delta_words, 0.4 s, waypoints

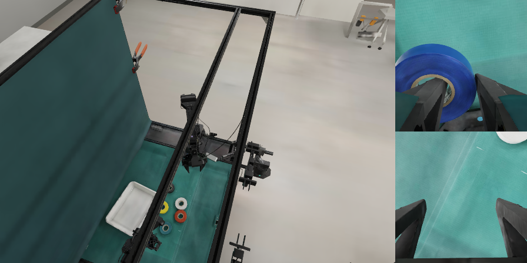R -19 1257 604, 3 92 -40, -99 -4 -17, 65. L -262 1346 214, 0 100 1, 88 1 -48, 24. Camera 1459, 0 82 58, 100 0 0

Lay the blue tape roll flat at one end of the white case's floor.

R left 1 up 5 near 1 tipnear 1 cw 1 open 1 L left 49 up 7 away 43 tipaway 1 ccw 1 close 24
